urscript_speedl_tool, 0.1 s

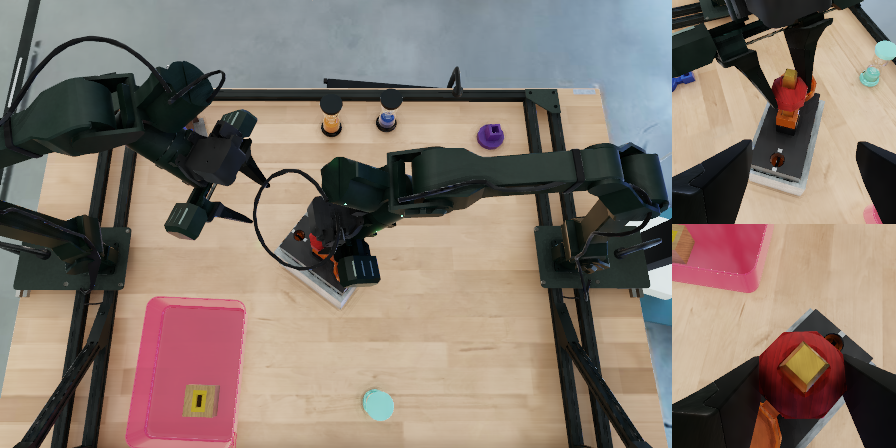R -24 723 210, -60 80 -9, -17 -1 99, 38. L -121 632 240, 66 70 -27, -37 0 -93, 55. Camera 932, -1 95 31, 100 1 0

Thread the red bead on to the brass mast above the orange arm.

speedl(in_tool([-0.009, 0.002, 0.014, 0.00, 0.00, 0.00]), a=5) # right
rq_move(255) # right
speedl(in_tool([0.000, 0.000, 0.000, 0.00, 0.00, 0.00]), a=5) # left
rq_move(78) # left
